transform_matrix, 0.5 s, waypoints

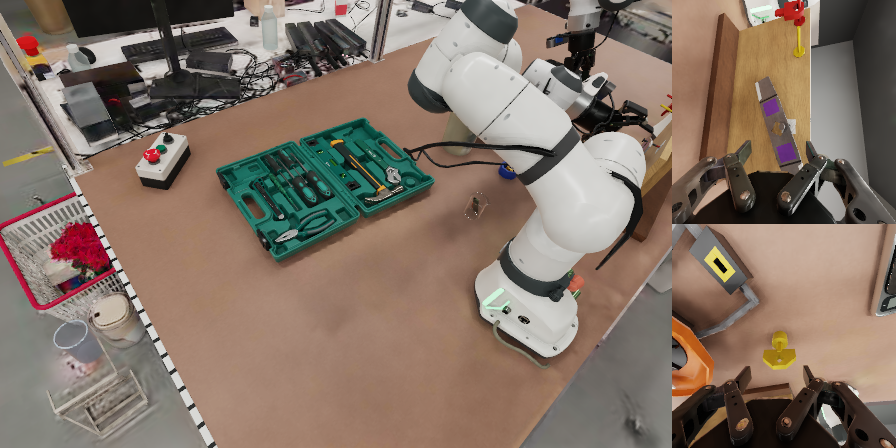R 327 -327 117, -46 3 -89, -9 -100 1, 83. L 43 -24 184, -87 -41 -27, -27 -6 96, 88. Camera -51 1145 757, 46 -46 -76, -63 -77 8
right matrix: 0.885 -0.090 -0.458 0.327 -0.085 -0.996 0.030 -0.327 -0.458 0.013 -0.889 0.117; gripper: 0.083
left matrix: 0.414 -0.273 -0.868 0.043 -0.908 -0.063 -0.413 -0.024 0.058 0.960 -0.274 0.184; gripper: 0.088

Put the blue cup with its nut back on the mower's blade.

right matrix: 0.885 -0.090 -0.457 0.327 -0.085 -0.996 0.030 -0.327 -0.458 0.012 -0.889 0.117
left matrix: 0.251 -0.475 -0.843 0.117 -0.935 0.107 -0.339 -0.005 0.251 0.873 -0.417 0.199
